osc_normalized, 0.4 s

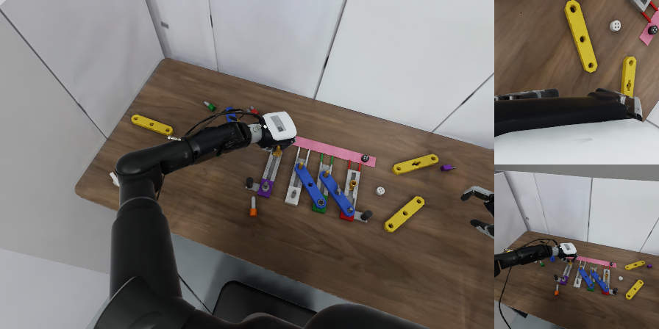R 419 -349 136, 15 32 -94, 79 53 31, 47, tips -48 125 171, -44 187 168, -39 122 101, -55 121 97, -76 122 92. L 503 143 33, 2 -1 -100, 53 -85 2, 10, tips 27 142 172, 25 168 171, 27 120 107, 46 120 106, 67 124 106. Camera 56 99 807, 42 13 -90, 31 -95 0

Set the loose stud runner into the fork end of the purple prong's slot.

[0.000, 0.000, 0.000, 0.000, 0.000, 0.000, 0.06, 0.000, 0.000, 0.000, 0.000, 0.000, 0.000, 0.000, 0.000, 0.000, 0.000, 0.000, 0.000, 0.000, 0.000, 0.000, -0.027, -0.002, 0.004, -0.001, 0.012, 0.023, 0.43, 0.005, -0.018, 0.009, 0.005, 0.027, 0.010, 0.000, 0.000, 0.000, 0.000, 0.000, 0.000, 0.000, 0.000, 0.000]
